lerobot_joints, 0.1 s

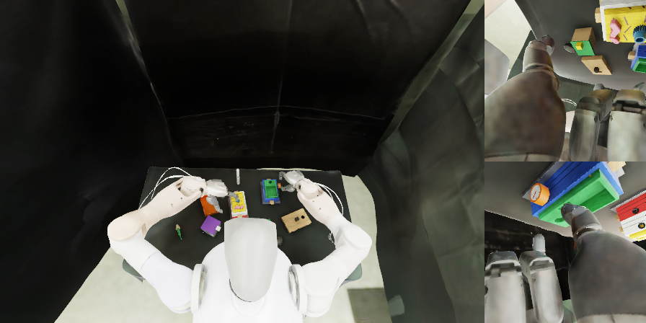R joints 65 -50 11 74 -107 0 0, 577 -208 95, 23 28 -93, -97 -5 -25, 41, tips -49 -72 201, -45 -121 200, -22 -78 97, -3 -80 91, 16 -85 80. L joints 93 -55 -12 96 -101 7 34, 406 92 197, -20 -31 -93, 61 -78 13, 81, tips -56 52 198, -55 148 198, -25 78 97, -3 80 93, 15 86 83. Camera -113 10 1352, 56 0 -83, 0 -100 -1
{"right_j1.pos": 65.2, "right_j2.pos": -50.0, "right_j3.pos": 10.5, "right_j4.pos": 74.0, "right_j5.pos": -106.8, "right_j6.pos": 0.2, "right_j7.pos": -0.2, "right_grip.pos": 43, "right_thumb_x.pos": -49.3, "right_thumb_y.pos": -71.9, "right_thumb_z.pos": 200.5, "right_index_x.pos": -45.3, "right_index_y.pos": -120.8, "right_index_z.pos": 199.5, "right_middle_x.pos": -21.8, "right_middle_y.pos": -78.3, "right_middle_z.pos": 97.4, "right_ring_x.pos": -2.6, "right_ring_y.pos": -79.8, "right_ring_z.pos": 90.8, "right_little_x.pos": 15.7, "right_little_y.pos": -85.5, "right_little_z.pos": 80.3, "left_j1.pos": 93.2, "left_j2.pos": -54.9, "left_j3.pos": -11.9, "left_j4.pos": 96.0, "left_j5.pos": -100.5, "left_j6.pos": 6.6, "left_j7.pos": 34.1, "left_grip.pos": 83, "left_thumb_x.pos": -56.3, "left_thumb_y.pos": 52.1, "left_thumb_z.pos": 198.0, "left_index_x.pos": -55.1, "left_index_y.pos": 148.0, "left_index_z.pos": 198.0, "left_middle_x.pos": -24.7, "left_middle_y.pos": 78.4, "left_middle_z.pos": 97.3, "left_ring_x.pos": -2.9, "left_ring_y.pos": 80.1, "left_ring_z.pos": 93.4, "left_little_x.pos": 15.0, "left_little_y.pos": 85.5, "left_little_z.pos": 83.0}

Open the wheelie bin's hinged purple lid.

{"right_j1.pos": 65.2, "right_j2.pos": -50.0, "right_j3.pos": 10.5, "right_j4.pos": 74.0, "right_j5.pos": -106.8, "right_j6.pos": 0.2, "right_j7.pos": -0.2, "right_grip.pos": 45, "right_thumb_x.pos": -49.2, "right_thumb_y.pos": -72.1, "right_thumb_z.pos": 200.5, "right_index_x.pos": -45.2, "right_index_y.pos": -120.6, "right_index_z.pos": 199.5, "right_middle_x.pos": -21.8, "right_middle_y.pos": -78.3, "right_middle_z.pos": 97.4, "right_ring_x.pos": -2.6, "right_ring_y.pos": -79.8, "right_ring_z.pos": 90.8, "right_little_x.pos": 15.7, "right_little_y.pos": -85.5, "right_little_z.pos": 80.3, "left_j1.pos": 93.7, "left_j2.pos": -54.5, "left_j3.pos": -12.7, "left_j4.pos": 96.6, "left_j5.pos": -100.6, "left_j6.pos": 7.4, "left_j7.pos": 33.0, "left_grip.pos": 85, "left_thumb_x.pos": -56.1, "left_thumb_y.pos": 52.6, "left_thumb_z.pos": 198.1, "left_index_x.pos": -55.1, "left_index_y.pos": 147.8, "left_index_z.pos": 198.0, "left_middle_x.pos": -24.7, "left_middle_y.pos": 78.4, "left_middle_z.pos": 97.3, "left_ring_x.pos": -2.8, "left_ring_y.pos": 80.1, "left_ring_z.pos": 93.4, "left_little_x.pos": 15.0, "left_little_y.pos": 85.5, "left_little_z.pos": 82.9}
